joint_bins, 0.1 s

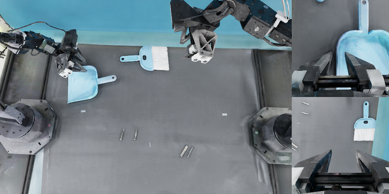R joints -35 2 -2 17 73 -43, 201 -83 269, -4 41 -91, 100 9 0, 48. L joints 81 13 46 -61 50 124, 255 285 20, -9 -66 -74, -99 -5 16, 26. Camera -180 10 881, 34 2 -94, 4 -100 -1

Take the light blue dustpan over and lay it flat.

128 128 128 128 128 128 180 129 127 128 129 129 126 100
